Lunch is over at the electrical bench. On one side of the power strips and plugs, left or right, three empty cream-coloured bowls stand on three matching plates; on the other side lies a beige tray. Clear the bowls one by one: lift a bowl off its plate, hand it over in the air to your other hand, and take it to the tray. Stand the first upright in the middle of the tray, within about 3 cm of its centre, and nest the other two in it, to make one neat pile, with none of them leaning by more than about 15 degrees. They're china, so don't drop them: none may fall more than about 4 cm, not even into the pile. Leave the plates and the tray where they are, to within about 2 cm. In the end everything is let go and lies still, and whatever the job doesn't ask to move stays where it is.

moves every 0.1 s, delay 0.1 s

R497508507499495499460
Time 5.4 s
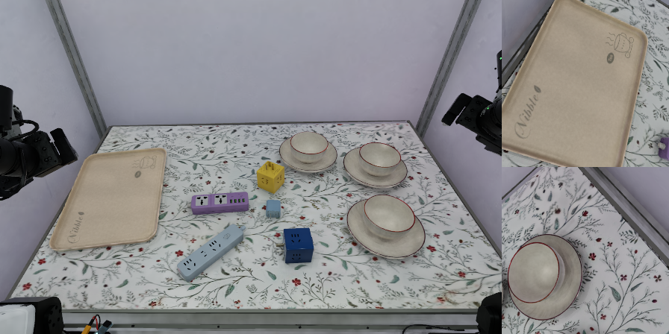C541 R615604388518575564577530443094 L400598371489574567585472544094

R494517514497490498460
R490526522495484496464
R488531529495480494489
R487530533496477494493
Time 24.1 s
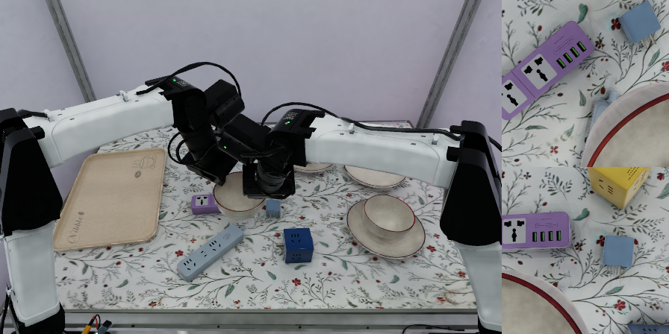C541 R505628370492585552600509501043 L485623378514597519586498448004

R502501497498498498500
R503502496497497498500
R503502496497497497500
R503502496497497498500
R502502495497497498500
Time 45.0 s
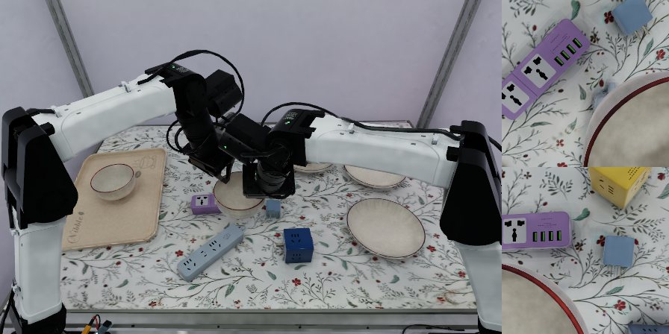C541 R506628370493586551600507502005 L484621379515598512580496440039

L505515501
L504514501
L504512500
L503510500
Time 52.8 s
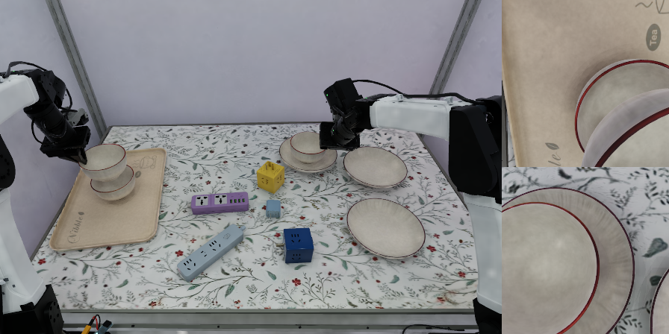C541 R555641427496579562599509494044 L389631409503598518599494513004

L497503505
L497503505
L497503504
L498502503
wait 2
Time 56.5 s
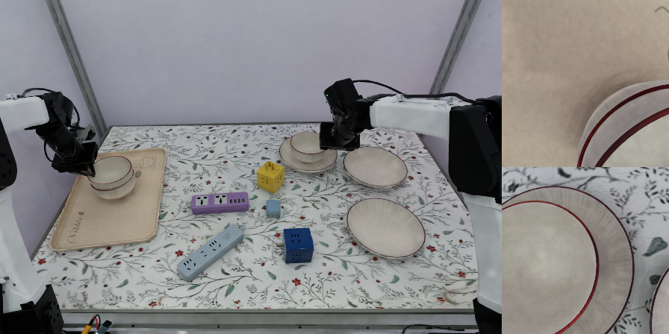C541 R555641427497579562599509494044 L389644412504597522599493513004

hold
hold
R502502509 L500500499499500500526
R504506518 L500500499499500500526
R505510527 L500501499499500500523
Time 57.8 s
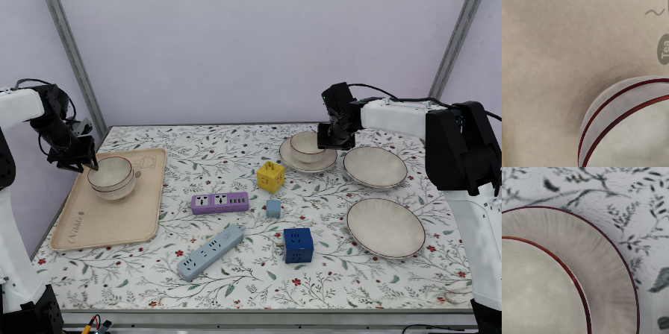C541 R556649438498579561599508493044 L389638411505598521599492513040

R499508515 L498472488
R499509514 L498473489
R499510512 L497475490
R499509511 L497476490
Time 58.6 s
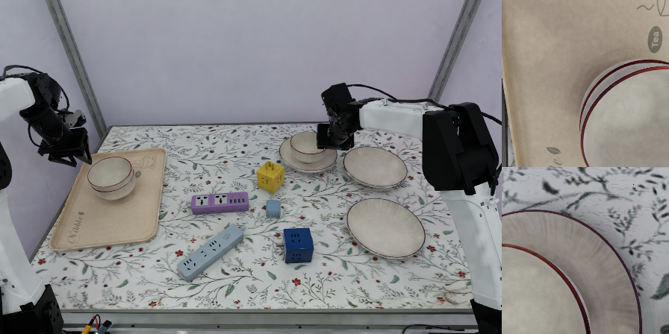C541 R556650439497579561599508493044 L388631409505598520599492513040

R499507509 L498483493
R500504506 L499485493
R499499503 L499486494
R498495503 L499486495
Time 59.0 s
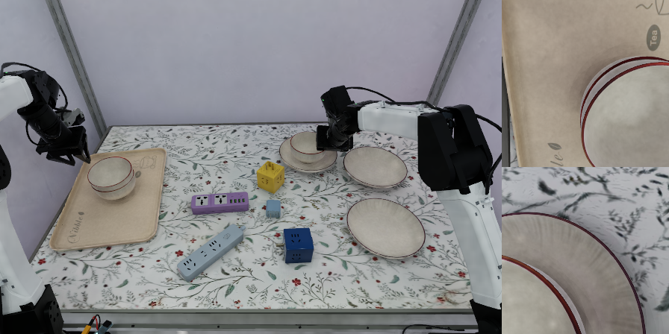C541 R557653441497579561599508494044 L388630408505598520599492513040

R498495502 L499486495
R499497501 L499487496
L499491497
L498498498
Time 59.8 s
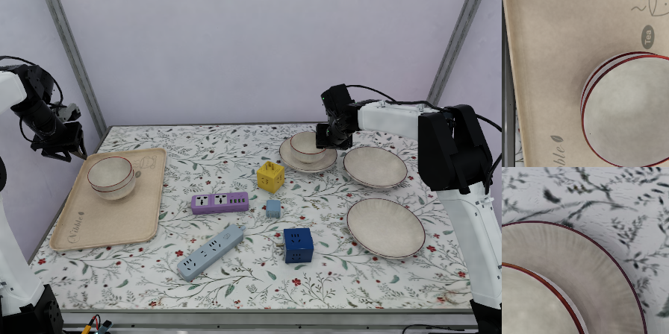C541 R556652442496578562599509494044 L388626407504597523599493513040

L500503501
L500503501
L500503501
L500503501
L500503501
L500503501
L500503501
L500503501
L500503501
L500503501
L500502501
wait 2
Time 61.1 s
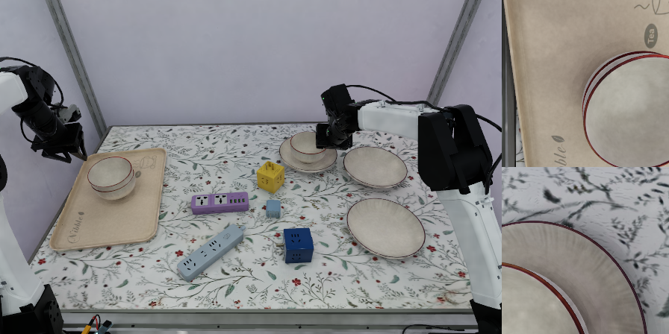C541 R556652442496578562599509494044 L388627407504598522599493513040

R501501499500500500460
R501500499500500500460
R501500499500500500472
R500501498500500500494
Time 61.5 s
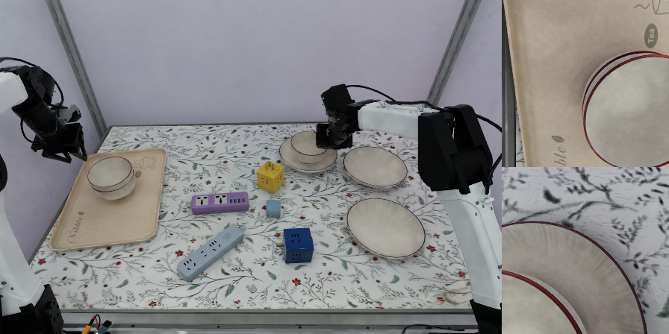C541 R556652442496578562599509494007 L388627407504598522599493513040

R500501498500500500494
R500501498500500500494
hold
hold
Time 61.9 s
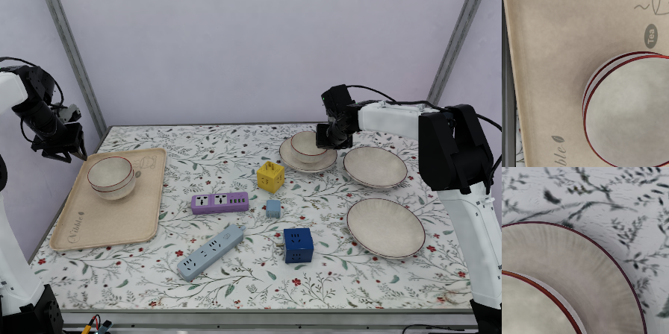C541 R556652442496578563599509494007 L388626407504598522599493513040

R501489499 L509494497500502500500
R501478499 L517489494500503500500
R500465498 L527482490500506500500
R498452496 L534476485500508500500
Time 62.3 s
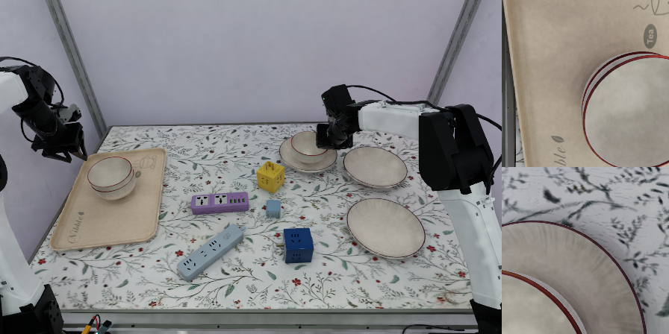C541 R557652441497580560599508494007 L389626407504598521599493512040

R492440495 L539470482500510500500
R488430496506499502495 L538464480501510500500
R482430490507499503495 L537464479501510500500
R476430482508499503495 L537468478500510500500
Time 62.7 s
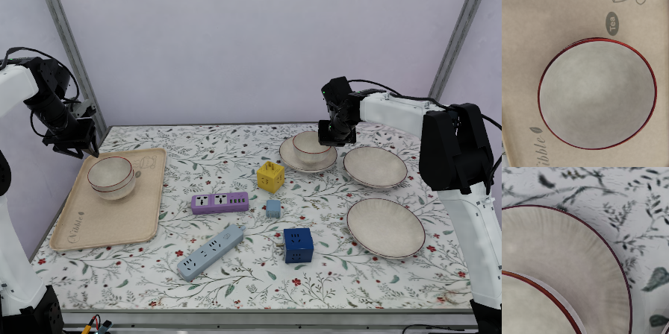C541 R557646436499584555600505494007 L400620404506598521600493501040

R470434477510499504495 L539473476499510500500
R468440474511500505495 L539475476499510500500
R470453472510501505495 L539477475500510500500
R473464472509502504495 L539478475500509500500
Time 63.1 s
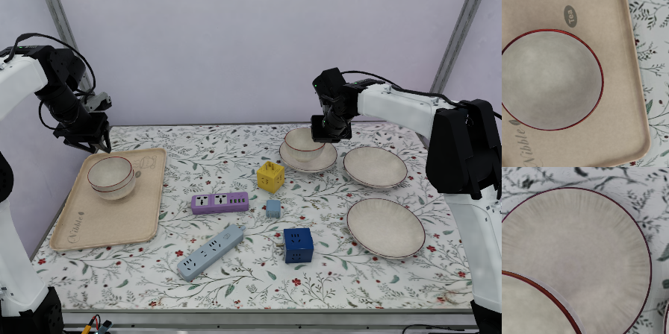C541 R549637428497583555600505498007 L411615401508598519599493491040

R473470475509502504495 L539481475500509500500
R473471477509502505495 L539484475500508500500
R471467479510503506495 L538487476500508500500
R470463479512503507495 L538489476500508500500
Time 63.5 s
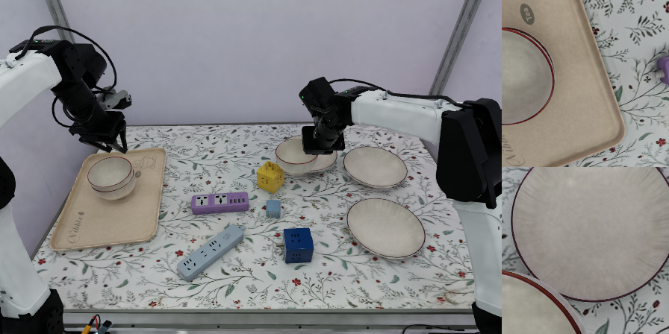C541 R541638413498585553600502500007 L425611396511598518597493478040

R469462479512503507495 L537491475500508500500
R469464478512503507495 L537493475499507500500
R469465478511503507495 L537494475499507500500
R471468478510503507495 L536496474499507501500
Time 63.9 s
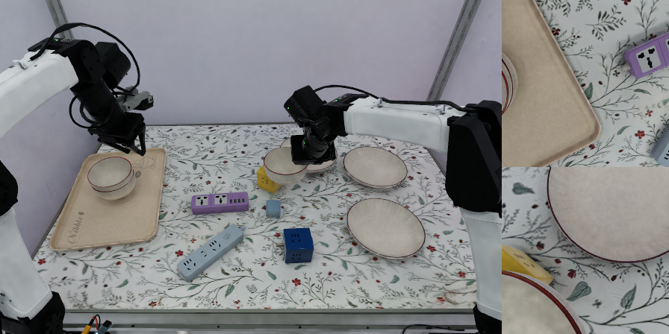C541 R532636403497584555600503502007 L438610391513598517594493468040

R472469477510504507495 L536496475499507501500
R472470476509504506495 L535496475499507501500
R473470475509504506495 L535495476499507500500
R473471474508504506495 L534495478499507500500
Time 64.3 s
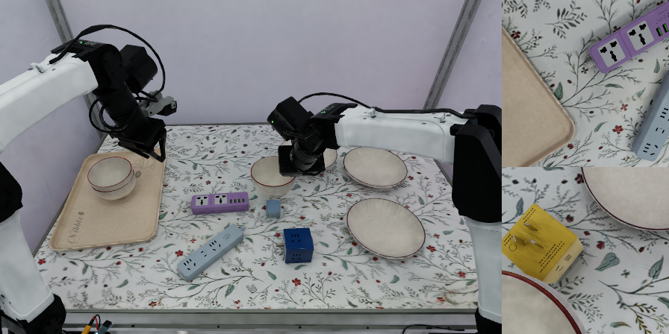C541 R524635393495583556600503504007 L451610385514598515591493458040

R475472473508504506495 L535495479499507500500
R476473473507504505495 L536498480499507501500
R477474473507504505495 L536502481498507502500
R479474476507504505495 L532504482497506502500
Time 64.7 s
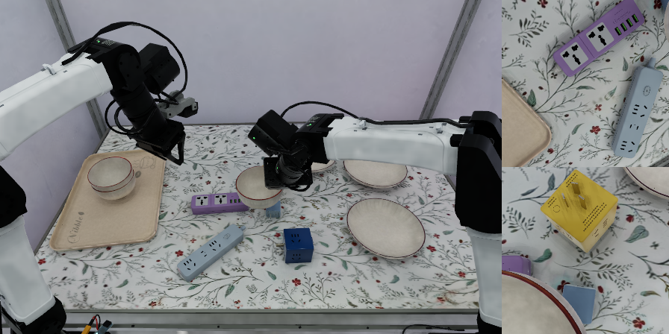C541 R515635382494582557600503505007 L463608380517597515586493449040

R483473484507504505495 L524504485497504502500
R485473489507505506495 L518502487498503502500
R487472494507505506495 L515502488498502502500
R487472496507505506495 L514502489498502502500
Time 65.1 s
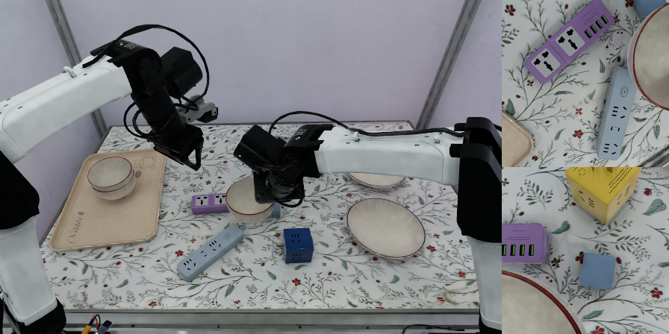C541 R512636374495582556600503505007 L471608377518597514583493444040

R486471497507504506495 L512502489498502502500
R485471499507503506495 L509503490498502502500
R487473502507503506495 L506502491
R488475503507504506495 L506502492
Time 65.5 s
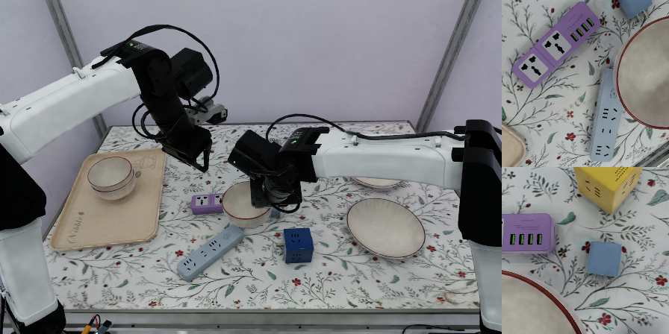C541 R509634370494582557600503505007 L474609376518597513581493442040

R489476503507504505495 L506502492
R487476502507503505495 L507503492498500502500
R487476502507503505495 L506503491
R488478504507503505495 L504502492
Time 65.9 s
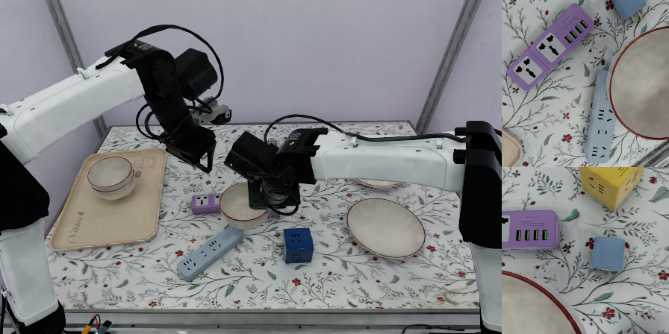C541 R508633368494582557600504505007 L476608375518597513580493441040

R491480507506503505495 L502502493
R492481509506503505495 L500502494
R492481509506503505495 L499503495
R492481509506503505495 L499503494
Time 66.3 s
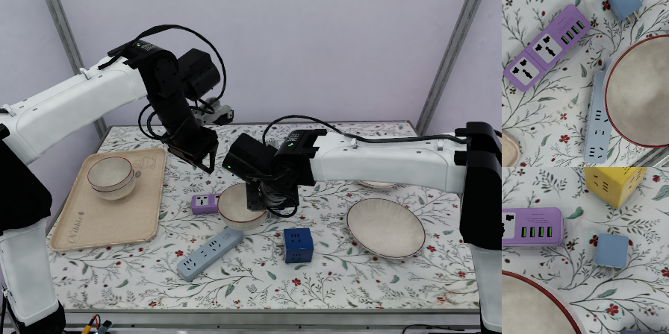C541 R508633368494582558600504505007 L477608375518597513580493441040

R492482509506503504495 L499503494
R494487506504502503495 L500503495
R497495503502501501495 L500502496
R499503500 L499502498
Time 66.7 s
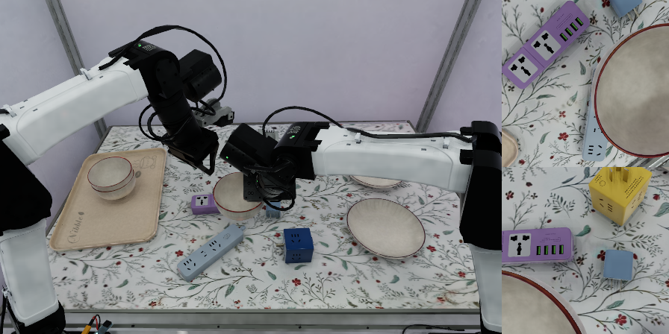C541 R506627371492578562600509502007 L477609373517598511581493441040

R500505499
R500505499
R500505499
R500503499
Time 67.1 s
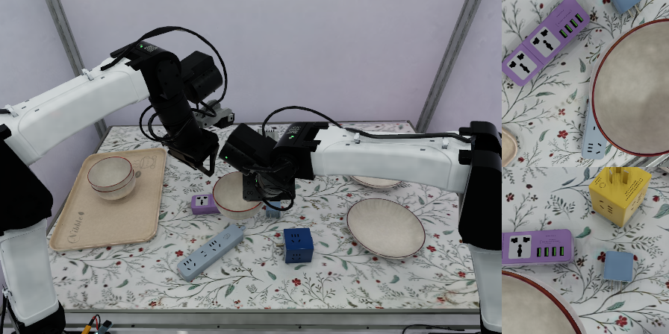C541 R505628370492578562600508502007 L477609373516598511581493441040

R500502499
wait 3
L506506504502501501500
L513512508505501501500
L519517512507501502500
L524522515508501501500
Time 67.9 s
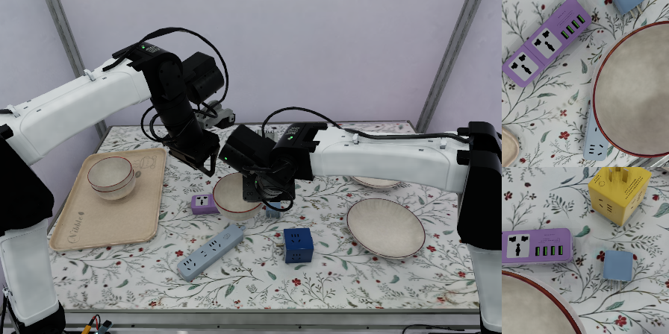C541 R506628370493578562600507502007 L479610374515598513580496441040

L519518513506500501500
L513519512505499500500
L509518511504499499500
L507518509503499499500
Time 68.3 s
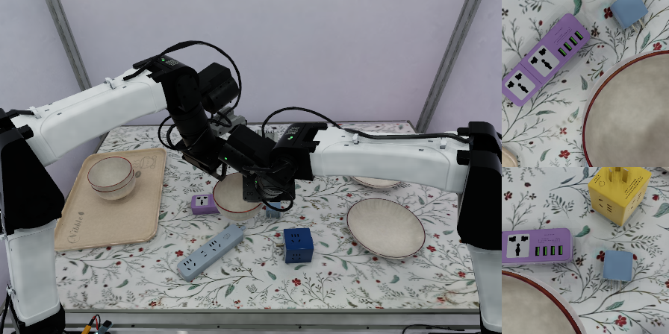C541 R506628370493578562600507502007 L482616376513598517580499440040

L507516507
L508513507502499498500
L507513506
L507512506
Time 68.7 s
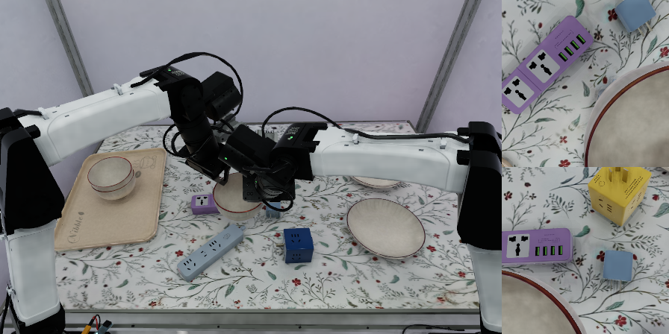C541 R506628370493578562600507502007 L483620377513598518580500440040

L506514505
L506515505
L505513504
L505510504
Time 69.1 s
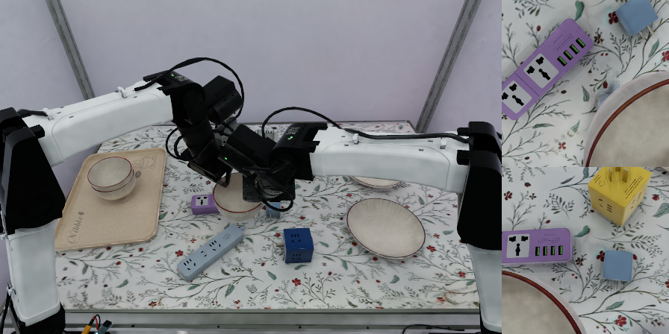C541 R506628370493578562600507502007 L484622378514597518580499441040

L504507504
L504506503
L503506502
L503506502
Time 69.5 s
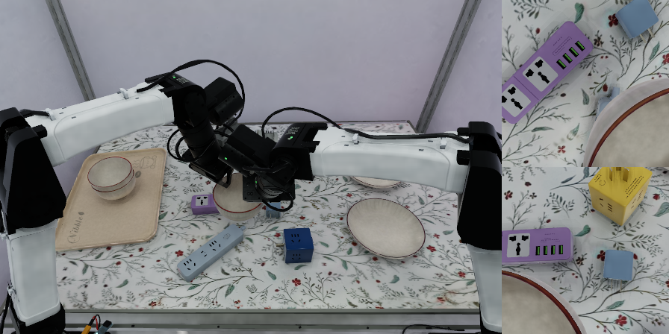C541 R505628370492578562600508503007 L484623379514597518580499441040

L502506502
L502504501
L501501501
hold
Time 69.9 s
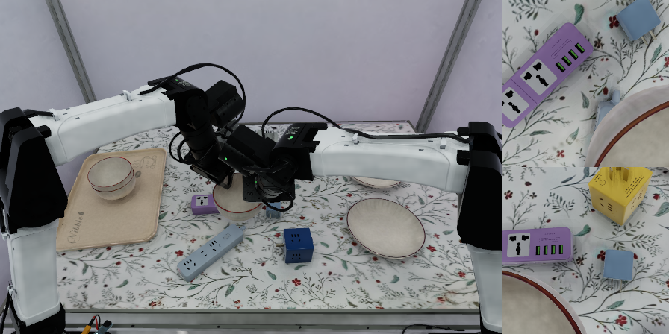C541 R505628370492578562600508503007 L485624379514597518581499441040

hold
L500499500500500500460
L500499499500500500460
L500499499500500500477
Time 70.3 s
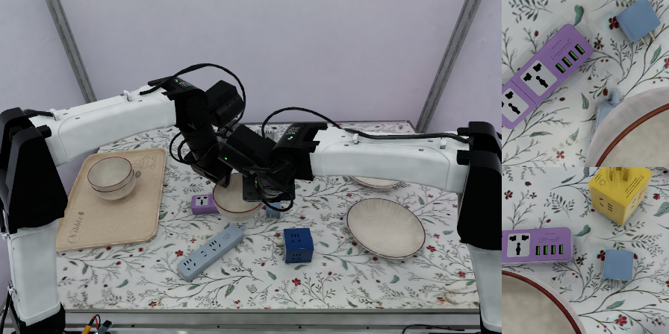C541 R505628370492578562600508503007 L485624379515597518580499440005

hold
hold
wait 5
R501500500500500500539
R501500500500500500539
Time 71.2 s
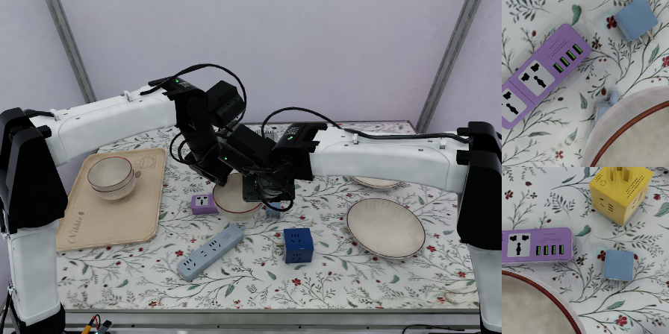C541 R505628370492578562600508503013 L485624379514597518580499441004

R501500500500500500531
L502499499
L502499498
L502499498
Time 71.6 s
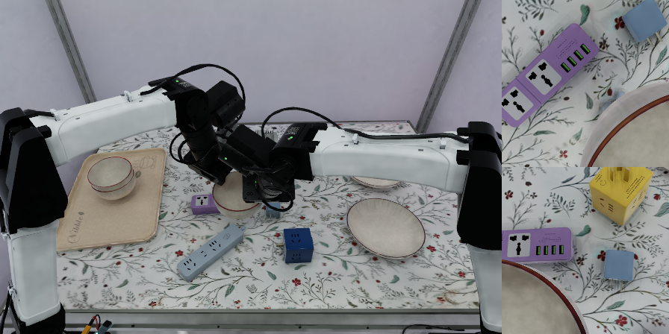C541 R505628370492578562600508503045 L484624379513597520581501442004

L502499498
L502499498
L502499499
R502489495 L502499499
R502478491
R505465486
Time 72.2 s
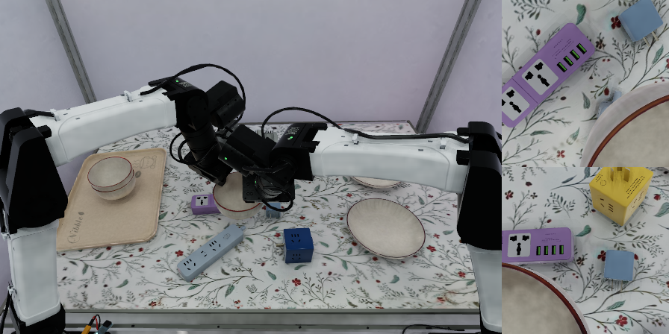C541 R506628370493579561600507503045 L485624379514597519581500442004

R508452483
R521452485 L489499504501499500496
R534456486 L478499508501496500496
R547467491 L466499511500493500496
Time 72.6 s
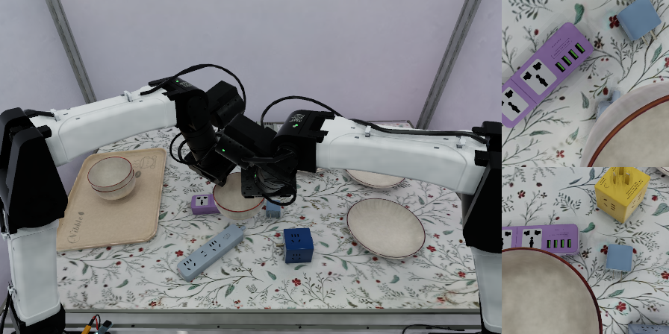C541 R506619366491578561600508504045 L484625379513598518581500441004

R553480494 L458493516501490498496
R555493497500501497500 L456485519504489496496
R553497501500501497500 L457482518505490495496
R548495503 L459485516505490495496
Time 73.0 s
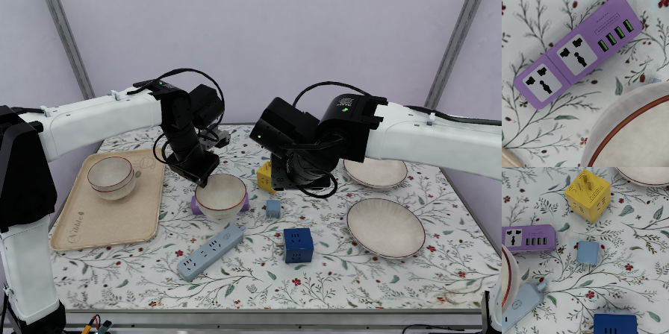C541 R523612363493578562600508502045 L469628383509598516587500451004

R543491502 L461488515504490496496
R535489502 L460490516503490497496
R529491502 L460490516503490497496
R516496501 L459490516503490497496
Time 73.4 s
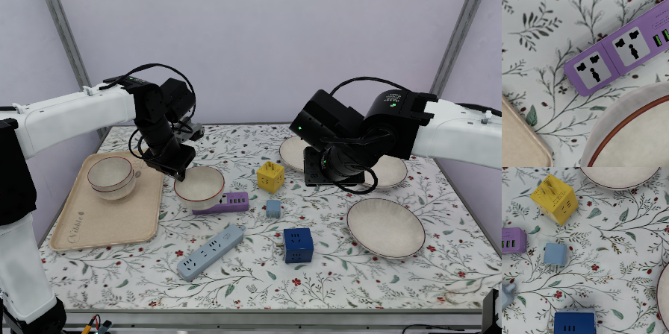C541 R535609363492577563600509501045 L456627388508598517592499461004

R508501501 L458490514503490497496
R502502501 L459490514503491497496
R501502501 L459491514503491497496
R501502501 L459491514503491497496
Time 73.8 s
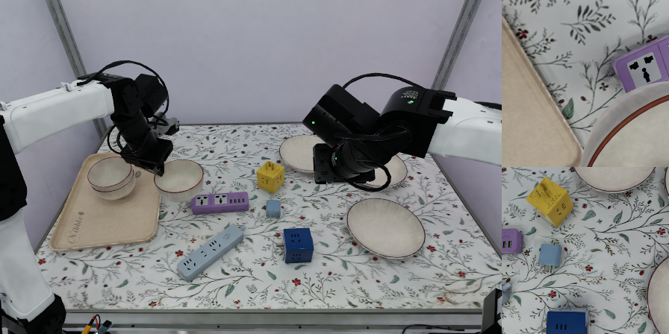C541 R537609363492578563600508503045 L442627393507598517596498472004

R501502501 L459492513503491498496
R501502501 L459491513503491498496
L460491513503491498496
L459491513503490498496
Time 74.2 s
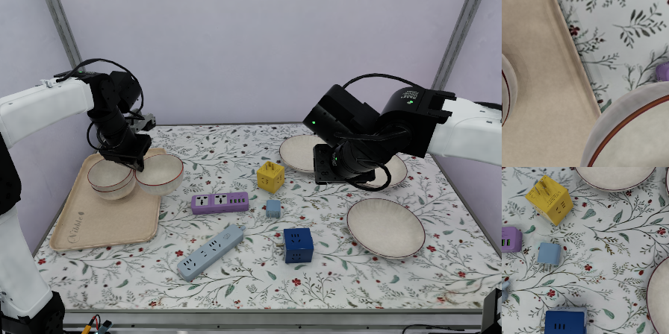C541 R537609363492578562600508503045 L429627397506598517598497483004

L459491514502490498496
L459491515502490498496
L460492517502491498496
L460494517501491498496
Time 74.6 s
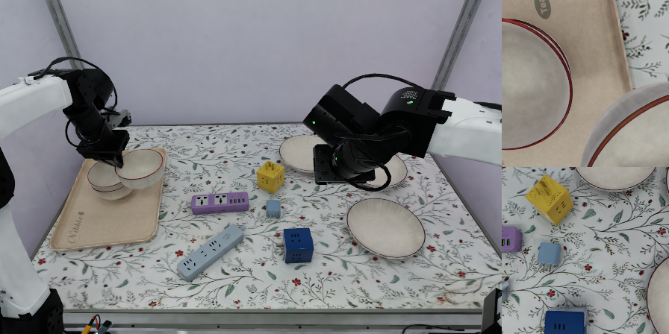C541 R537609363492578562600508503045 L415625401505598520600496494004

L460497516500491499496
L460498515499491499496
L464497514500491499496
L472497511500494499496
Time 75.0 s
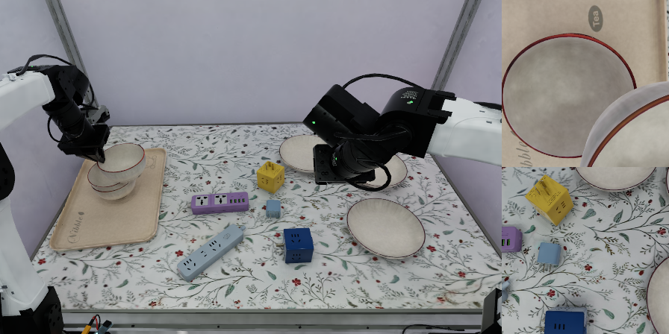C541 R537609363492578562600508503045 L402626406503598520600496505004

L478497508500495499496
L482497507500496498496
L483497507500496498496
L484497507500496498496
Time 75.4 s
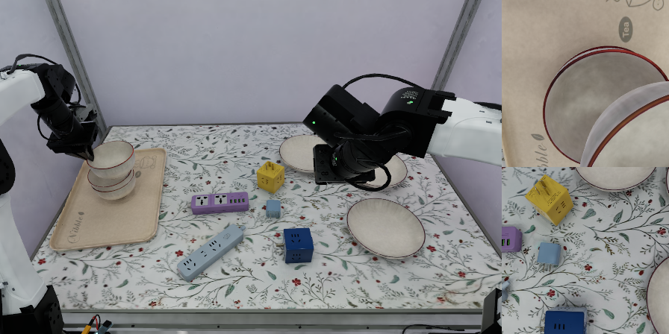C541 R537609363492578562600508503045 L395626408503598519599495510004

L486496506500497499496
L491496505
L492496504500498499496
L491497504
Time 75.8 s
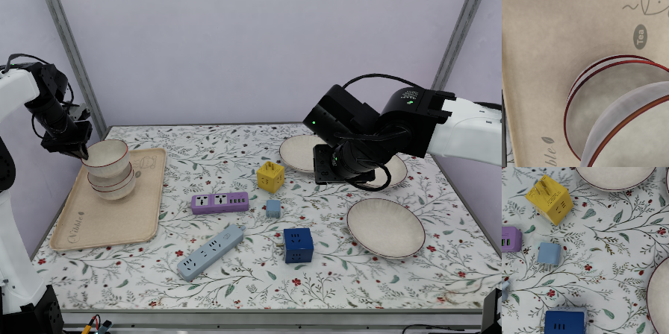C541 R537609363492578562600508503045 L392627409502598519599495512004

L490497504
L489497504500498499496
L493496503
L496496503
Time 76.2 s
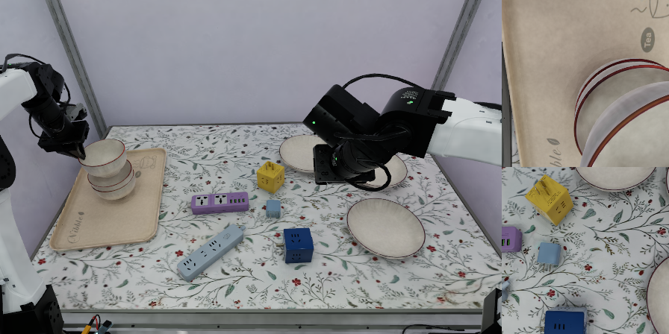C541 R537609363492578562600508503045 L389627410502598519599495514004

L498496502
L498496502
L498496502
L498496502
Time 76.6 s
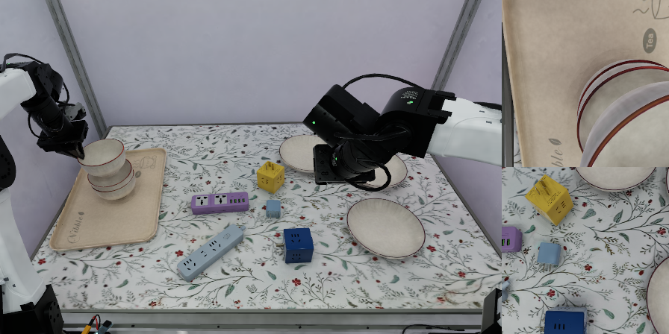C541 R537609363492578562600508503045 L389627410502598519599495514004

L498497502
hold
hold
hold
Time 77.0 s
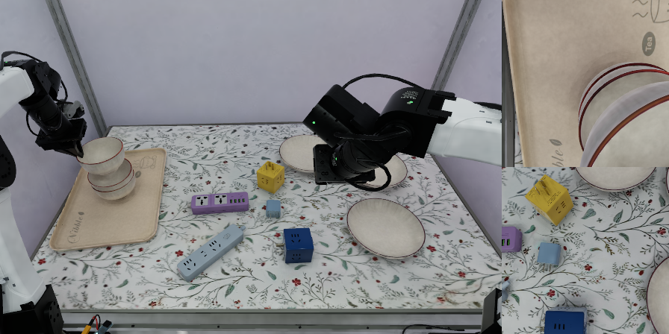C541 R537609363492578562600508503045 L389626410503598519599494515004

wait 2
L501502500
L501505500
L501508500
L501510500
L502513500
L502515499
